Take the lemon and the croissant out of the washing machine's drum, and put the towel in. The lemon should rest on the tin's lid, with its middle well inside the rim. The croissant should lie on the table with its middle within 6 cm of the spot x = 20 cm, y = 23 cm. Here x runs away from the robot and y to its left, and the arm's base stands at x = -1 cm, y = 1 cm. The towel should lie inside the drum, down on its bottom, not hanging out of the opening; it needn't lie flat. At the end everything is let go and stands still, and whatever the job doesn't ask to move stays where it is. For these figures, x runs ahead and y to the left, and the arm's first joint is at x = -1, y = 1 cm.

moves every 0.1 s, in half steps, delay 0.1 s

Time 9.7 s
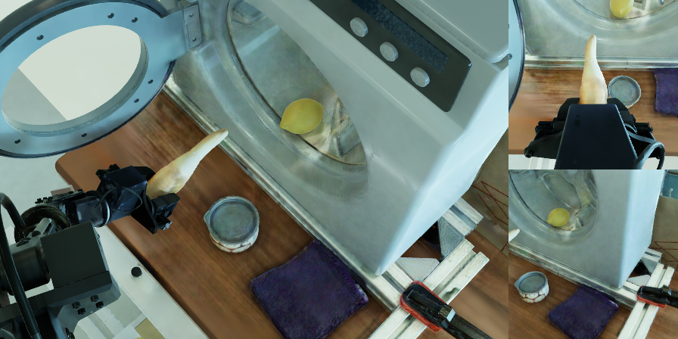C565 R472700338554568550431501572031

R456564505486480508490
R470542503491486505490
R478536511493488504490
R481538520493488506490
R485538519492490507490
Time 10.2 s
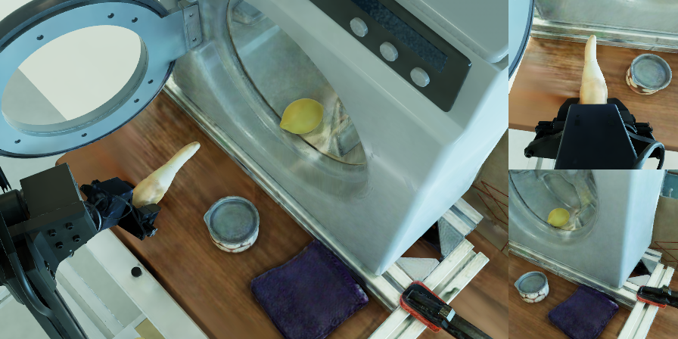C565 R466710339544574550424502565031

R487532514493492504490
R493524512495494504490
R498522507
R499518504
R500518500
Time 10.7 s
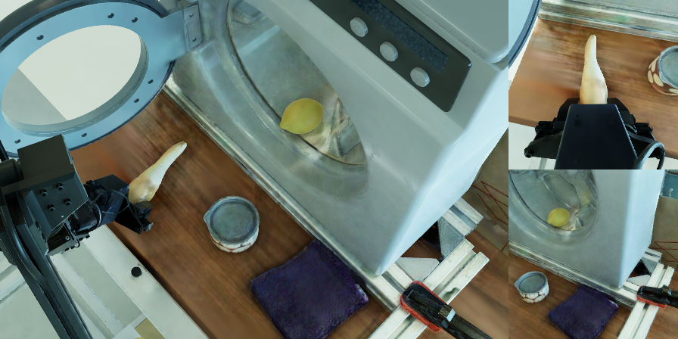C565 R462718343537579549419501559031

R501516502
R501514502
R501516502
R501510502
R500506500498498499514
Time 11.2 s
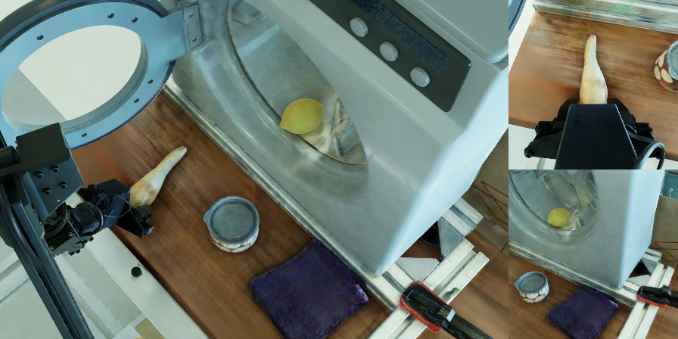C565 R462722343537579549419501559031

R501502498498498501513
R501502498498500501510
hold
hold
hold
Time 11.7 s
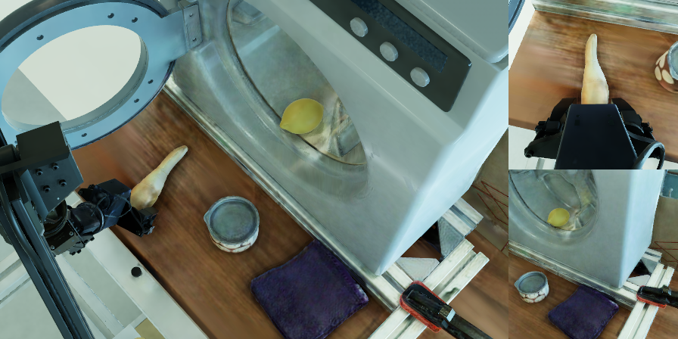C565 R462722344537579549419501558043

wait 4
R496472493
R494444485
R522424498504502501500
R554424505504504501500
R581428514504514501507
R594436516502518501507
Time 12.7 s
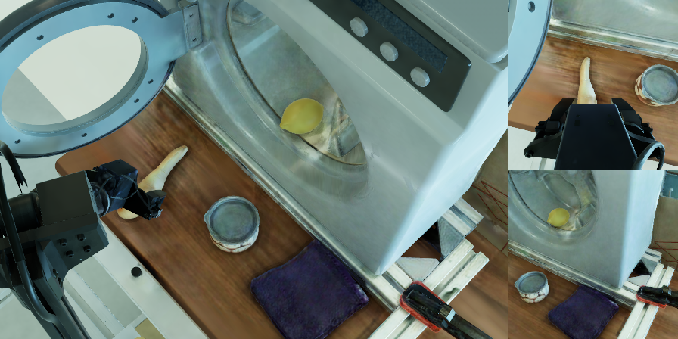C565 R468708344538579549419503558044

R595436520501522504505
R592434523501524504500
R591430528503524503500
R593430525503526503500
R581442522503524503500
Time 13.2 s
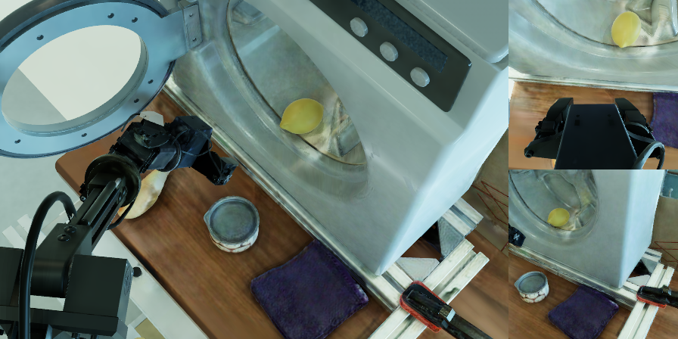C565 R490693349542581541428502570050

R565458517501518502500
R548472513499512502500
R538478510499510502500
R526490503498508501500
R521498507
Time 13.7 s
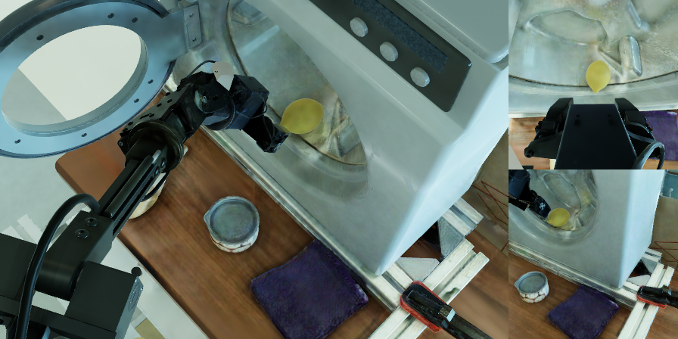C565 R503683353546581537437501577050

R517506510
R517508510499504502500
R514506506
R512504507
R512504507
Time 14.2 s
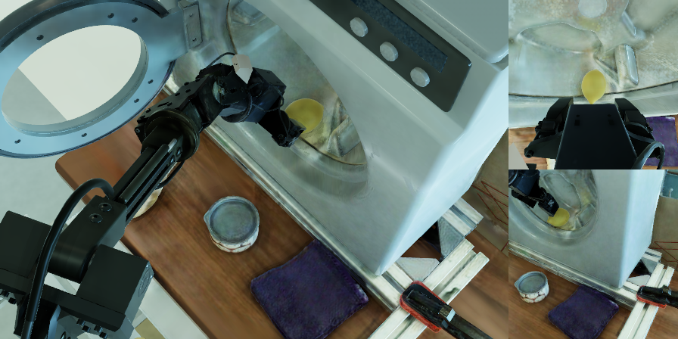C565 R508684355547581535439501579050

R513504509
R509504508
R503504503
hold
hold
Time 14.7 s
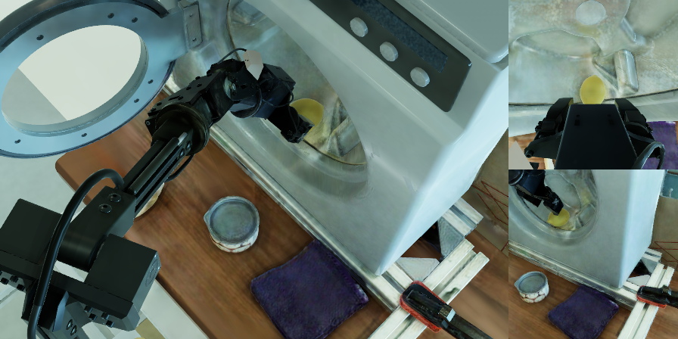C565 R510684356547581535439502579050

hold
R511520509
R519534515
R515530510
R513524509
R513520511
R515520508
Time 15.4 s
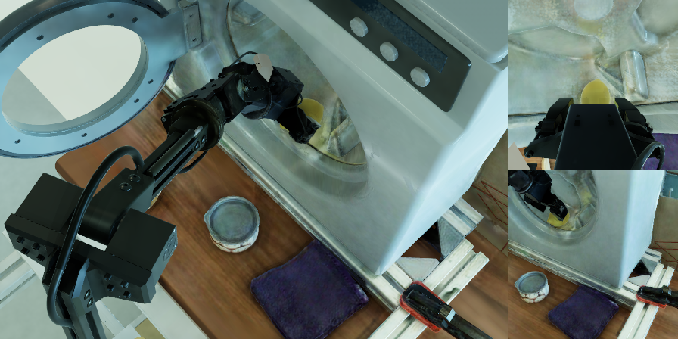C565 R513690359546582535439500579050

R512516507
R510512505
R508510506
R510510505
R509512504
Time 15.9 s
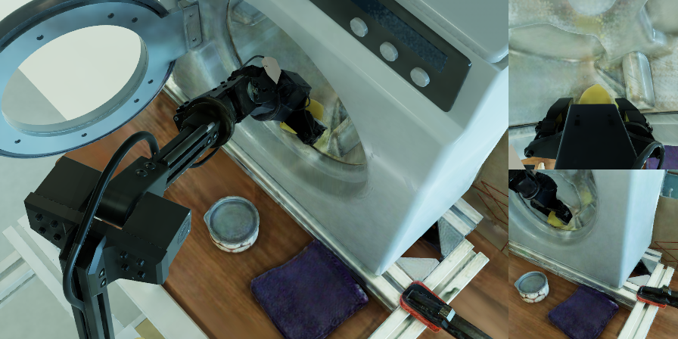C565 R515694361546582535439501579050

R507512504
R507506502498502499460
R502502501498502499460
R502500499499500498461
R501500498499500498462
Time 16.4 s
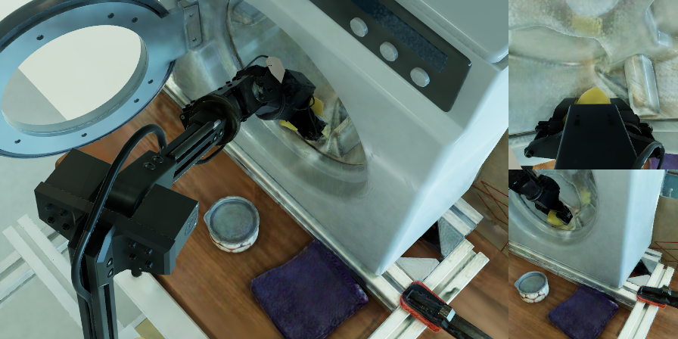C565 R516696362546582535439500579039

R499500498498500499462
hold
hold
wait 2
R485484485501500498490
R471468471501500496490
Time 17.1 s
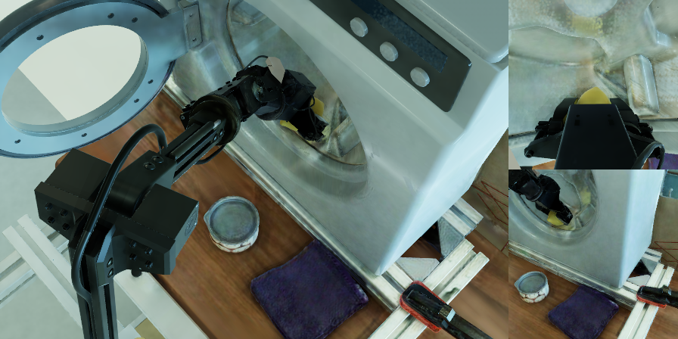C565 R516696362547581535440500580038

R457478458505500488490
R445498455509498481490
R440512457505496482490
R445522460503494489490
R450530456498494494490
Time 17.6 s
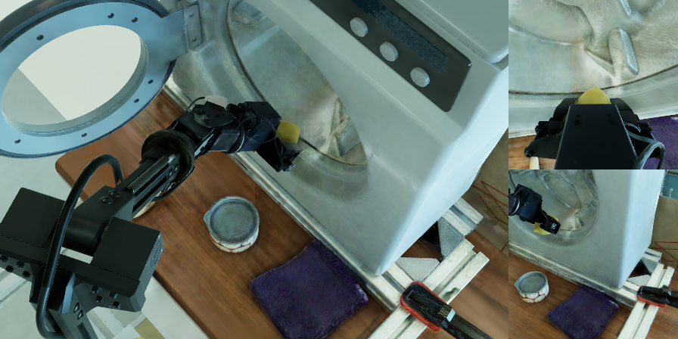C565 R507694352557574537443503582038

R455534453494494495490
R458536456495496497490
R460542455496496499490
R466540460494496500490
R478526475494496500490
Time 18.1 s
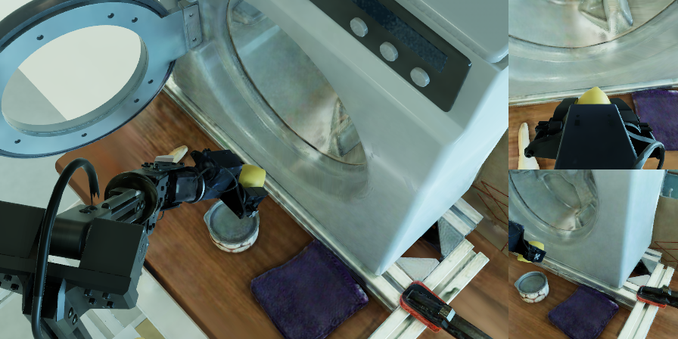C565 R498701342558572537443504582038

R485528484
R487532485498500499490
R487534483
R488528487
R491518490
